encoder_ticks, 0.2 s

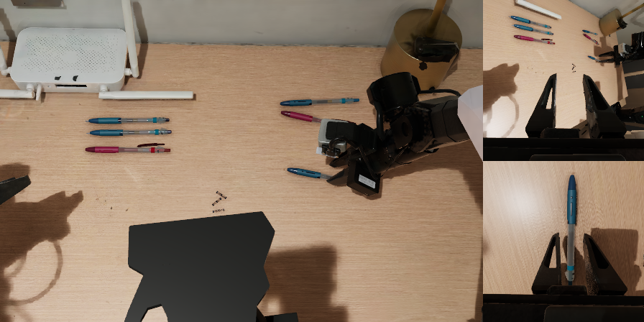R joints 7 116 -58 10 27 -62, 351 -215 32, 16 47 -87, 95 -32 0, 25. L joints 6 78 -31 -15 -43 -17, 299 235 216, 60 -65 -47, -26 -71 66, 30. Camera -11 7 851, 44 -8 -90, -13 -99 3
2123,3370,1393,2166,2353,1347,25,2122,2939,1696,1878,1557,1857,30

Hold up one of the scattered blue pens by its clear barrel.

2123,3387,1406,2138,2353,1347,24,2122,2939,1696,1878,1557,1857,30
